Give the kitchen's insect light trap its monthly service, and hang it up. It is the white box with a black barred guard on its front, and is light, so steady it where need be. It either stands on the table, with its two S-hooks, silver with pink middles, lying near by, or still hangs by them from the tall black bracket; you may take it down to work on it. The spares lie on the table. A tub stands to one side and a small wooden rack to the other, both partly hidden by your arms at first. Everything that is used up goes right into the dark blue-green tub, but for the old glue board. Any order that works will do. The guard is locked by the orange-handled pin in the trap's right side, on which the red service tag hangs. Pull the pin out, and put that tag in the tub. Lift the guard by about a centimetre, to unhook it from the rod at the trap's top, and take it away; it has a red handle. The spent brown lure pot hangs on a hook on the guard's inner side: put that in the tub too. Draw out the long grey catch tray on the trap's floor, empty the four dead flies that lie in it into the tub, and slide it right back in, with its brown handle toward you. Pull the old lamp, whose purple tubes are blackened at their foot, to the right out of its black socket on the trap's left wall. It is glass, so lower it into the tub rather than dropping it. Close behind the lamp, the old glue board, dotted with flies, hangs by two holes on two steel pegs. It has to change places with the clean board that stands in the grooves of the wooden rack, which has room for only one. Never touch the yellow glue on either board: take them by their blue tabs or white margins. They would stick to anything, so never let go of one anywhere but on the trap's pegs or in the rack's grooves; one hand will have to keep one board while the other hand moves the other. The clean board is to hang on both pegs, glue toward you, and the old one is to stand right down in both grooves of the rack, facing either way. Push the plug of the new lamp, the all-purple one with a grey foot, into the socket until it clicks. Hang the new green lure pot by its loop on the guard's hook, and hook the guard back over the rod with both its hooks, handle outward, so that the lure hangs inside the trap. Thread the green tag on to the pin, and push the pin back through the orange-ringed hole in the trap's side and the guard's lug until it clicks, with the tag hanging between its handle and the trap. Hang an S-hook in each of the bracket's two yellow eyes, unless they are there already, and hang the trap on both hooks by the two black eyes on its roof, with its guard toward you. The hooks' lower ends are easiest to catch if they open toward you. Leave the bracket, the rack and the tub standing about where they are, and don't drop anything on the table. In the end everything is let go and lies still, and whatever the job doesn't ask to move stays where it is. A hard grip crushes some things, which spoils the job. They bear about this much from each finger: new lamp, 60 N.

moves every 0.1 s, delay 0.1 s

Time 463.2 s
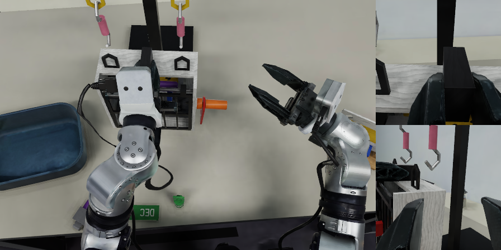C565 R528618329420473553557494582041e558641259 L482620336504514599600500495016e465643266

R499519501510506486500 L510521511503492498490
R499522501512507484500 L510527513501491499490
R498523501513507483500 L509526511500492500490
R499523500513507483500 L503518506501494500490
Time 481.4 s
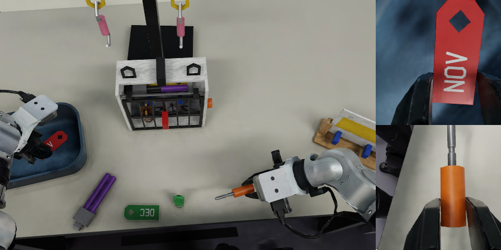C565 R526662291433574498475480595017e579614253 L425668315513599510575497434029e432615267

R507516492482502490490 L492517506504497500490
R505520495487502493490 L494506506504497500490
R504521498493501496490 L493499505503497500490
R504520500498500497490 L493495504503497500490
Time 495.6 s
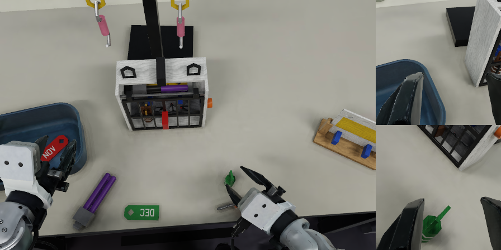C565 R521655298445534576562456565040e577625233 L445631306516537592599500483043e429636231

R474498513518495489500
R473501514518495488500
R472505516517496487500
R472507517516496486500
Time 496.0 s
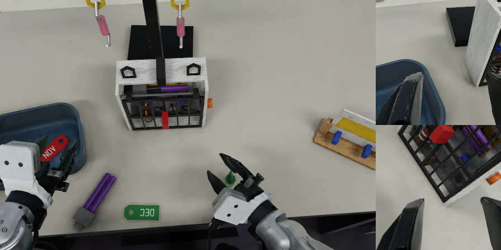C565 R511653304443521579552434555040e573633240 L445631306516537592599500483043e429636231

R475508517516497485500
R477508517516497484500
R479507516517497484500
R481506516517497485500
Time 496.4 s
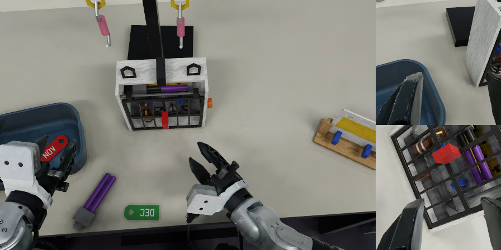C565 R502654310443515581537417542040e566639248 L445631306516537592599500483043e429636231

R488505509511498490500
R490503509511498490500
R488500510513497491500
R490500509512498492500
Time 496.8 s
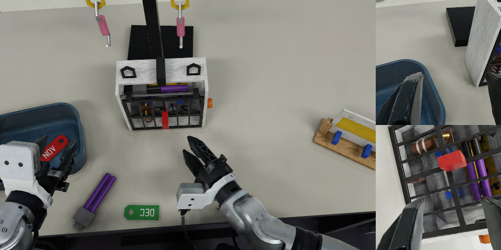C565 R498656315442511581522407529040e562640254 L445631306516537592599500483043e429636231

R491500507511497492500
R492498507511497492500
R491497507512497493500
R492498504509498496500
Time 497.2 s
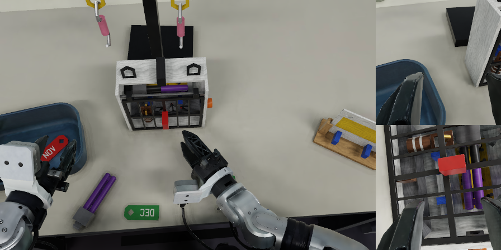C565 R496657318442507581511402517040e560640258 L445631306516537592599500483043e429636231

R492498504509498495500
R492496506510498494500
R492496507512497492500
R493497505510498494500
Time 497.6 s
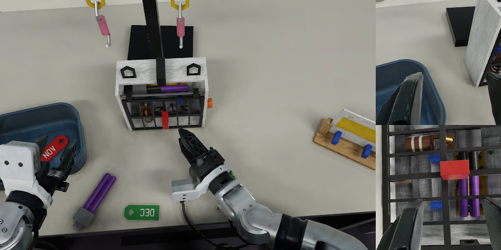C565 R495657320440504580504400507040e558641260 L445631306516537592599500483043e429636231

R494497502506498497500
R494496500503499500500
R495494501
R496494501
